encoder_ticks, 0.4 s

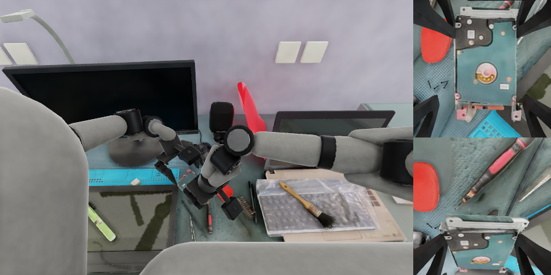R joints -43 23 -72 -104 -88 -54 -51, 371 73 77, 19 18 -97, -71 71 0, 68. L joints -42 45 -57 -82 -8 -27 -76, 434 127 88, -34 -35 -87, -70 71 -1, 88. Torso joints 708. Base. Camera 66 61 630, 70 0 -72, 0 -100 0
1564,2305,1226,867,1047,1428,1469,68,1567,2554,1403,1112,1957,1739,1186,88,708,0,0,2048

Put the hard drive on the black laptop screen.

1564,2305,1226,867,1047,1428,1469,27,1573,2552,1399,1112,1952,1741,1193,90,708,0,0,2048
